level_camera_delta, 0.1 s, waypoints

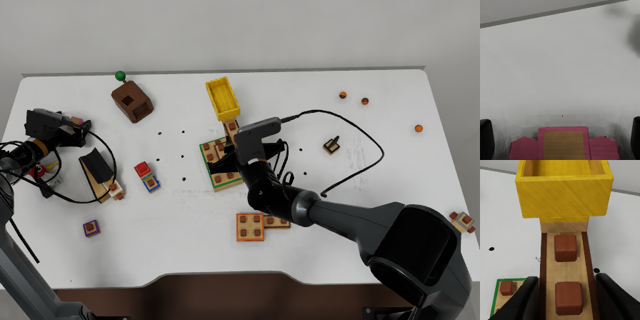R -16 704 398, -29 46 84, 94 -1 33, 31. L -463 826 527, 28 45 85, 95 0 -32, 84. Camera 850, -1 90 44, 100 1 0

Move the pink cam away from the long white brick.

R500502502503500501514 L500500500500500500501
